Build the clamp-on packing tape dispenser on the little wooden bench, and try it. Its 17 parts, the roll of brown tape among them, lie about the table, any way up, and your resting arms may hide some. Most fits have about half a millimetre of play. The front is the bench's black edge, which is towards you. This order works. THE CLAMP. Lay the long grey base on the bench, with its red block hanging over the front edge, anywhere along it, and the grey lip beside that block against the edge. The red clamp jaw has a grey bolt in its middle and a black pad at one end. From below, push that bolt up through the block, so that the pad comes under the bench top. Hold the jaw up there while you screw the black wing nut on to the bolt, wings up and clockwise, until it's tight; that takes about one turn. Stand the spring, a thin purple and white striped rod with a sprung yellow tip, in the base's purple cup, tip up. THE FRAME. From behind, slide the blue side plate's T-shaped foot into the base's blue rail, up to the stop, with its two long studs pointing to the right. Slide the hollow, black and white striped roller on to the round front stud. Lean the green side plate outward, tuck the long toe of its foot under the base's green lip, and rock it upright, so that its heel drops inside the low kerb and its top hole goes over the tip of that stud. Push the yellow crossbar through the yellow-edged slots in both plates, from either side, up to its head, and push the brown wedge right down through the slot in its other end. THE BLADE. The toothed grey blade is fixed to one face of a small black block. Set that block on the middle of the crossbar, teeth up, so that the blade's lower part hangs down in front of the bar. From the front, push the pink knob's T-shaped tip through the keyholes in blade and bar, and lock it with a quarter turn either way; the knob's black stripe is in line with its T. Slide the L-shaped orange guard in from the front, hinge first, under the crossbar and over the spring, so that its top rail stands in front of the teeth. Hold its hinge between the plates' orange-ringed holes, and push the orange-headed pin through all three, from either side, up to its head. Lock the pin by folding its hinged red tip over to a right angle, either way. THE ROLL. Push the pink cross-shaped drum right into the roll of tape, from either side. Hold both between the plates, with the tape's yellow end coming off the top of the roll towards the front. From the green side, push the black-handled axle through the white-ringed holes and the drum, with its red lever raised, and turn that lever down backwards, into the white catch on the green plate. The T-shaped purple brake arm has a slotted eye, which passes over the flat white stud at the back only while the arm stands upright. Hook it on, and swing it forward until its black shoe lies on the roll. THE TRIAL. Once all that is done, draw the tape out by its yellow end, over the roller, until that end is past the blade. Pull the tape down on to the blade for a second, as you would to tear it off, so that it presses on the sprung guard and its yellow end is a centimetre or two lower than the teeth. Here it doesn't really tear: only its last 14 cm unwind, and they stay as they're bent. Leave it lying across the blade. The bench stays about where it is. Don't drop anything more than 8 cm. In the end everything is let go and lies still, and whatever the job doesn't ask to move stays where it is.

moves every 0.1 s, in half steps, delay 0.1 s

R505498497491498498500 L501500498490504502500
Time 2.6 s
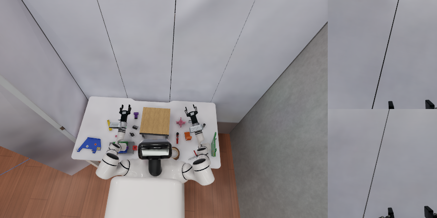C561 R555809431471477593594475523055e573780327 L429818437509486599596474487055e417779336

R511494493483498499500 L504500498482510506500
R531486484467498496500e683380500 L490482499475516508500
R542474478457496495500e671356492 L484482497466518513500
R556464461451496490500e651326478 L486478486457522517500
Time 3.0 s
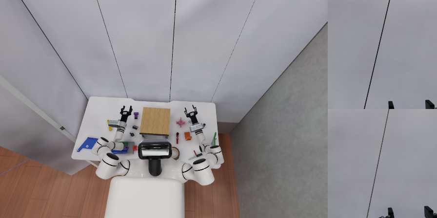C561 R556809428468494595593479530055e590765327 L431819435520505598595475482055e403764341

R562464451448496488500e614314473 L485472477454524521500
R568466444446500486500 L481464466453522525500
R564464439448502485500 L482458459453522525500
R565458432449504483500 L483450449451520527500
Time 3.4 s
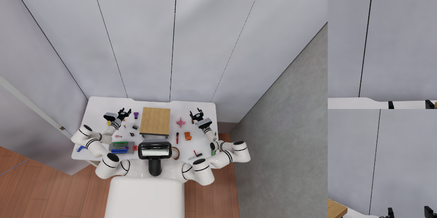C561 R565804416467534588591487539055e608730321 L430817426533545583594481473055e391730345

R567458426447508482500 L482444441453518531500
R564452421449512483500 L483434431454512530500
R561448415449514483500 L480428421453510531500
R555448410449520486500 L482422412456502528500
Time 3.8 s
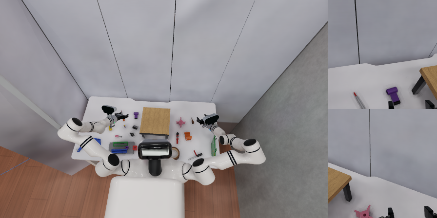C561 R577797398478570568593494536055e605700310 L429807410528578556594489468055e392700337

R550446406451522487500 L466428401456494528500
R533442408452522489500 L484422401458490522500
R526444404451528493500 L492416404463484519500
R513452409455524494500 L496426408467482514500
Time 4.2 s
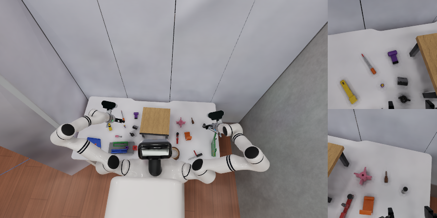C561 R585787374495593535599499517055e599687300 L423792385507596525598497481055e394687325

R501458418459524497500 L503432419471484510500
R491466430463522500500 L501442433475484508500
R484474445467518501500 L503450443481484505500
R484482460476512501500 L503464459485488503500
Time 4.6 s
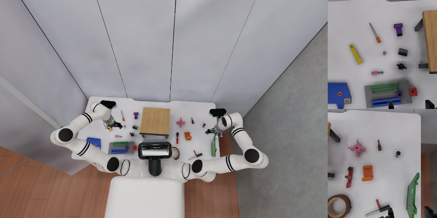C561 R584781361499599513600501501055e598686301 L423782371501600509600500493055e395684321

R483486473483508501500 L503474471489492501500
R489492488492504501500 L503486487494496500500
R496498499 L503496497
hold
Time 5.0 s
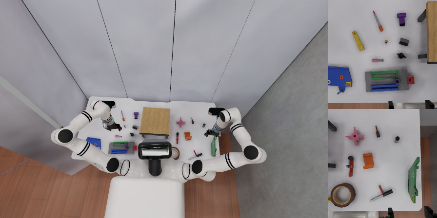C561 R582779357499600505600501497055e598687304 L424778368500600504600500496055e396683321

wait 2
L503512497499516502486
L504526493496532502487
L503550481493550505492
L499568476492562509500
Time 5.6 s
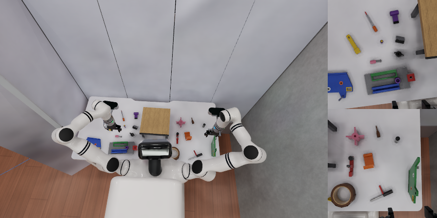C561 R582779357499600505600501497055e598687304 L424783367499600503596502473042e397684324

L500588469489574509500
L500600466489584509500
L497608463488582511500
L497610463488582511500
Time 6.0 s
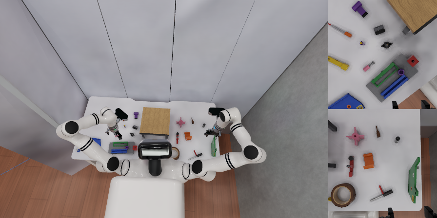C561 R582779358499600505600501497055e598687304 L424803362491600500565506424042e399689335

L498614465489580509500
L498618465488578508500
L496610471489566507500
L496604473491554505500
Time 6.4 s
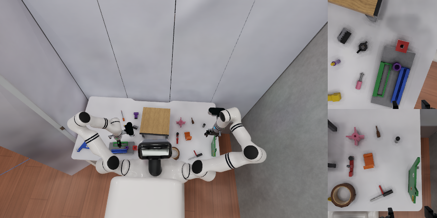C561 R582779358499600505600501497055e598687304 L422828357484599501512503401042e405702350

L495590481493534502500
L495578488494516500500
L494558492
L495544493
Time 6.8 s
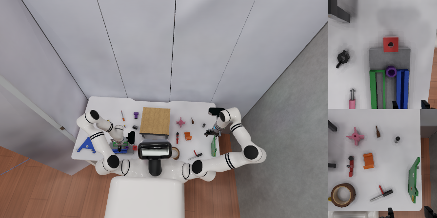C561 R582779358499600505600501497055e598687304 L421841355483598501500501400042e407713357

L497524495
L498508496
hold
hold
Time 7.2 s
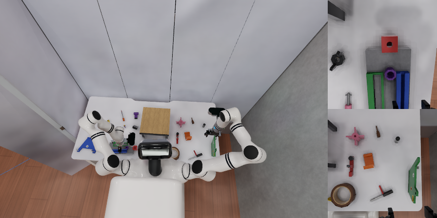C561 R582779358499600505600501497055e598687304 L420844355483599500500500400042e408718358

L501520498
L504538498
L507554495
L507564495
L502554491
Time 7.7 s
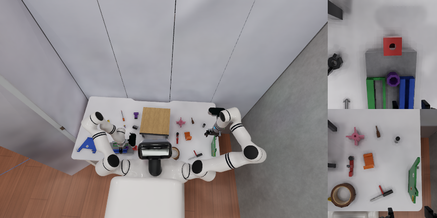C561 R582779358499600505600501497055e598687304 L421855356483599501500501400042e409725360

L498540490
L497526495
L497518497
L500510497
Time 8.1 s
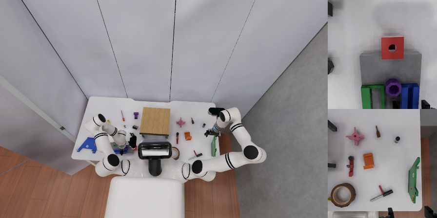C561 R582779358499600505600501497055e598687304 L421860355483599500500500400042e410731360

L498504499
hold
hold
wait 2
L498500499500498500460
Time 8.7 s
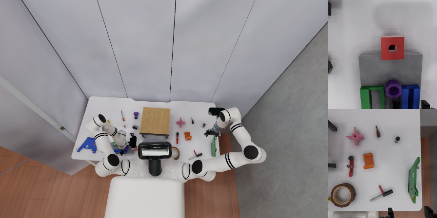C561 R582779358499600505600501497055e598687304 L420860355483599500500500400035e410732360

L500500500500498500460
L500500500500500500472
L500500500500500500473
L500500500500500500473
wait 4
L500478500
L500458500
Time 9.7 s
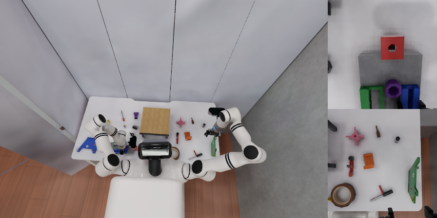C561 R582779358499600505600501497055e598687304 L421859354483599499501500400028e409729360

L503428505502504501490
L507410511503508500490
L531396526504520498490
L549390535504530498490
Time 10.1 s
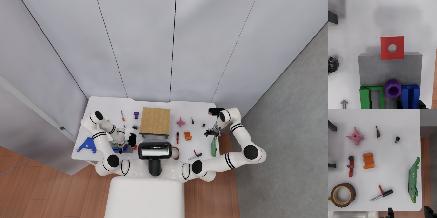C561 R582779358499600505600501497055e598687304 L423842354483599500493499400028e411715359

L573400550505538497490
L580412557507542498490
L591430563507548498490
L594442568507550501490
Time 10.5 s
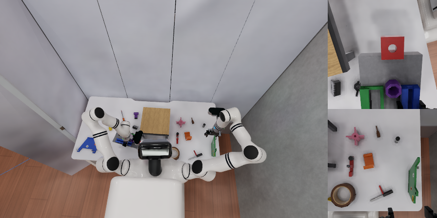C561 R582779358499600505600501497055e598687304 L442823367487599509456502410028e420701357

L596454570507554501490
L598464567507558501490
L597474568506560502490
L598480567506564502490
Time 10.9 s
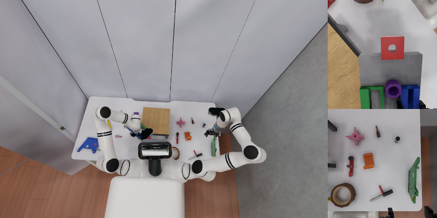C561 R582779358499600505600501497055e598687304 L460817380492598517425505434028e429699358

L598490564506566505490
L596498563506568508490
L591510553506566508490
L579518546504562508490
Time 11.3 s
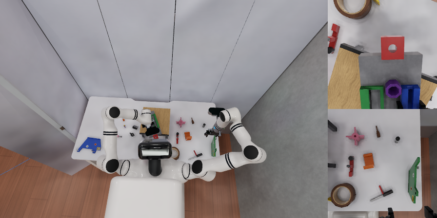C561 R582779358499600505600501497055e598687304 L479816393498597524402503480028e439705361

L558530530502548507490
L540542518502532504490
L519544505500518503490
L507538501
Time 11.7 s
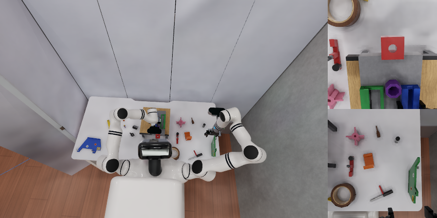C561 R582779358499600505600501497055e598687304 L488824398501597526400499507028e446712363

L501522498
L503506500
hold
hold
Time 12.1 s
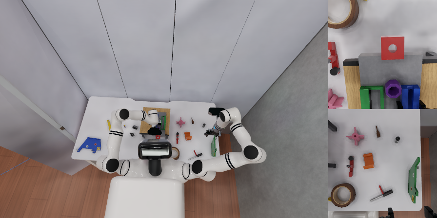C561 R582779358499600505600501497055e598687304 L488826398501597525400499507028e447715363

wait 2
L503504503
L505510504
L502510504501500498490
L499508504
L499504504
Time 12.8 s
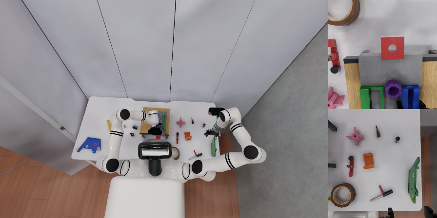C561 R582779358499600505600501497055e598687304 L489827399502596526400500507028e447716363

hold
L500502503
hold
hold
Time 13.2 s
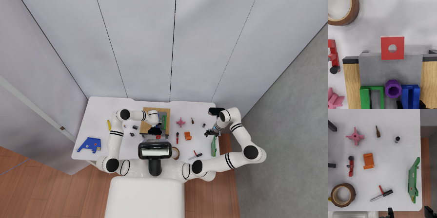C561 R582779358499600505600501497055e598687304 L489828399502597526400500507028e447716363

hold
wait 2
R494508500500482497479 L499500502500500500514
R490516502500464494479 L499500502500500500514
R476530504499442492488 L500500500500500500512
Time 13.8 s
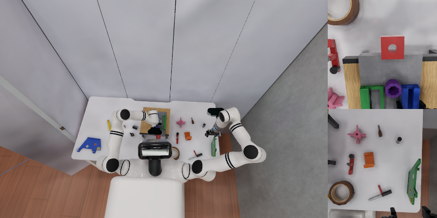C561 R581781358500600505599499510036e598687306 L489827400502596527400500507039e447716363

R468540507499426489500 L500502494
R457552508499410486500 L499482492
R447562510500400484500 L499460486
R440568510499396486500 L497430485500498497500
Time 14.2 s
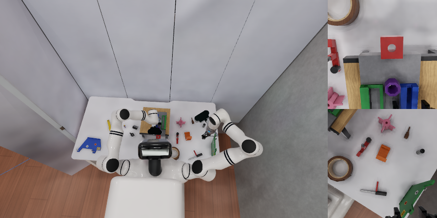C561 R572792360508599508565489575035e597691317 L489822398502597526400501507041e444711362

R439570511497396485500 L494412482
R436572511499398483500 L472398505500490484500
R431574510499398486500 L455392525500482472500
R427574509497396485500 L434404544500476469500
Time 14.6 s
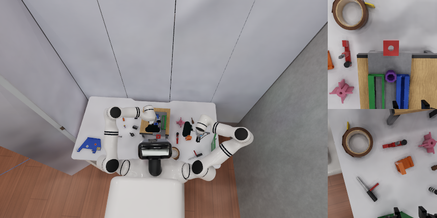C561 R562805363511598514504485599035e592697331 L485805398511596525401511501041e433702359

R427576509497398485500 L436420545500476469500
R423578511499398486500 L438440540499476473500
R424578510499400486500 L447452532499480476500
R423580508497400485500 L461466522498486480500
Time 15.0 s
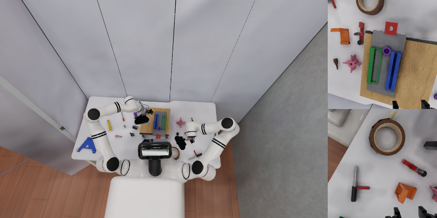C561 R548820367510597522434490574035e582708346 L475790406527592528406531488041e414698353

R424582512499402486500 L469476516499488483500
R433580512497412487500 L484488507499492492500
R443576509498422490500 L490498502
R461570512500448494500
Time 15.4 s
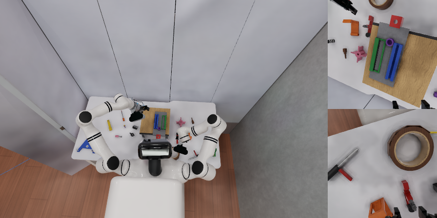C561 R536837371504596526401500517035e572720355 L471787408532590529409538483041e407698350

R478568510497474497500
R489556507497488500500
R495544503
R498524499
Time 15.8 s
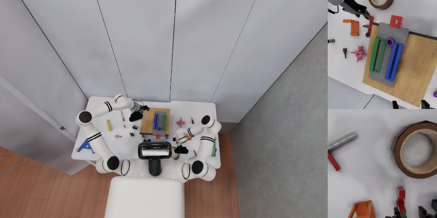C561 R533848373502596526400500505035e568728357 L471787408532590529409538483041e407698350

R500508497
hold
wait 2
R500520497
R500540497
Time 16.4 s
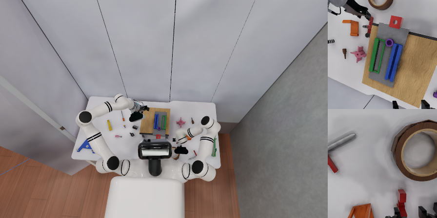C561 R533850373502596526400500505035e567732357 L471787408532590529409537483041e407698350

R498556496498502499500
R497564495
R495552496
R497540497
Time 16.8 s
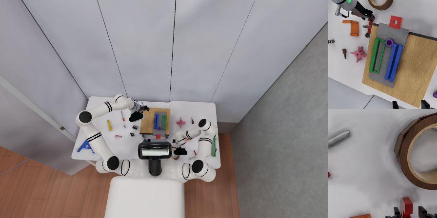C561 R533861373503597526400501506035e566740357 L471787408532590529409537483041e407698350

R497526503
R497518500
R498508499
R500504497
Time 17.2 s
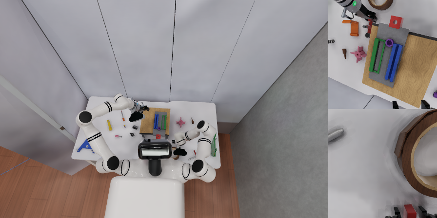C561 R533865374503597526400501506035e565743356 L471787408532590529409537483041e407698350

hold
hold
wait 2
R500500500500500500466
R500500500500500500466
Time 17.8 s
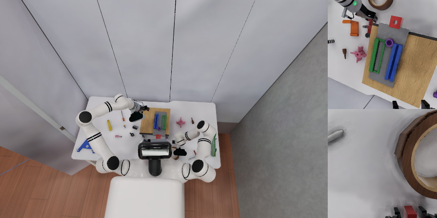C561 R533865374503597526400501506020e565744356 L471787408532590529409537483041e407698350

R500500500500500500480
R500500500500500500488
R500500500500500500488
R500500500500500500488
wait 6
R500480500
R500460500
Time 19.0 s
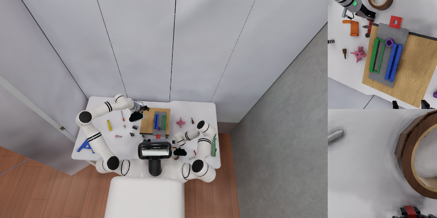C561 R533864373502597525400501506014e565741357 L471787408532590529409537483041e407698350

R491438492499502502490
R481424482496502502490
R458428457486504504490
R442434438481508507490
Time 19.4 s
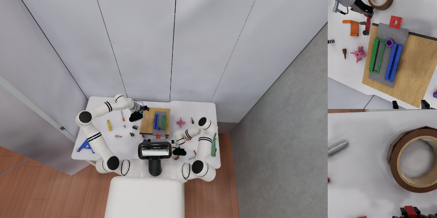C561 R528851368501598520400500508014e564732358 L471787408532590529409537483041e407698350

R424450429474510509490
R420466430471510510490
R410502461484506507490
R408536485493502502490
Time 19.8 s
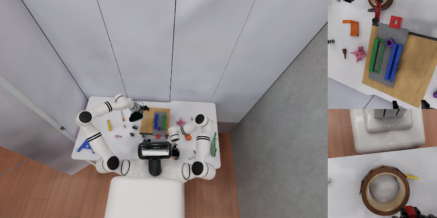C561 R509846356495600503401495516014e552729359 L471787408532590529409537483041e407698350

R428550518515494494490
R451550540533488489490
R460534542532482487490
R455520532525484489490
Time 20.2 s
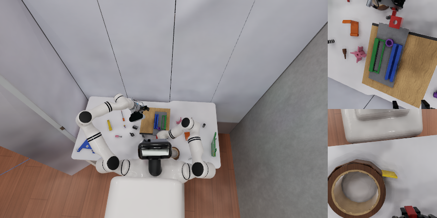C561 R500854363501598520401499510014e538735358 L471787408532590529409537483041e407698350

R462506520512492495490
R465498505
R480496502
R493498499
